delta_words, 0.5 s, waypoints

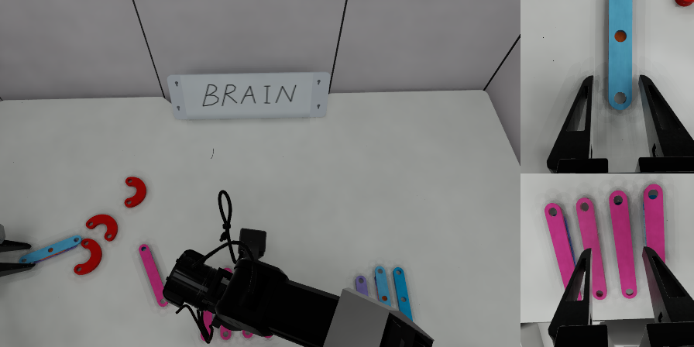R -38 761 191, -7 91 42, 99 12 -10, 40. L -480 825 270, 61 74 29, 43 0 -90, 36. Camera 847, -1 87 48, 100 1 0

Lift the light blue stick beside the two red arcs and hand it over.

R right 57 up 37 away 34 tipnear 16 cw 19 tipleft 11 open 1 L right 9 down 9 away 5 tipaway 1 cw 1 close 28
